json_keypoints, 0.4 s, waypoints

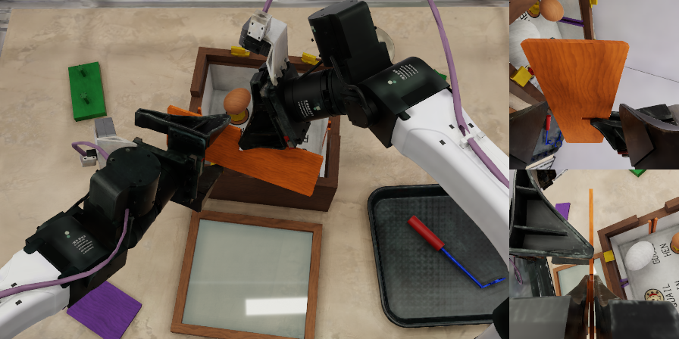R 316 11 238, 8 85 -52, 85 -33 -41, 5. L 312 60 216, 84 -36 -41, 39 -15 91, 90. Camera 0 2 855, 40 0 -92, -1 -100 0
{"right": {"points": [306.2, -91.2, 300.2, 305.8, 15.0, 242.9, 326.9, 6.8, 232.8]}, "left": {"points": [212.0, 103.0, 266.2, 333.6, 51.6, 266.4, 291.1, 68.2, 166.4]}}

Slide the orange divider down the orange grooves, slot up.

{"right": {"points": [306.5, -90.8, 300.5, 308.3, 14.7, 242.4, 325.3, 8.0, 234.3]}, "left": {"points": [172.4, 132.9, 282.9, 293.7, 81.2, 275.7, 246.3, 101.1, 178.2]}}
